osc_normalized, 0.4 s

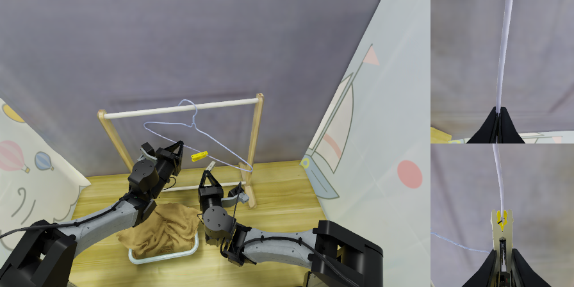R 314 -31 254, 100 8 2, 1 7 -100, 14. L 438 55 261, 89 -45 0, -2 -4 100, 3. Camera -46 -44 839, 64 -3 -77, -8 -100 -3

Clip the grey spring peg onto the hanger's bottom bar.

[0.030, -0.017, 0.001, 0.000, 0.000, 0.000, 1.00, 0.000, 0.000, 0.000, 0.000, 0.000, 0.000, 1.00]
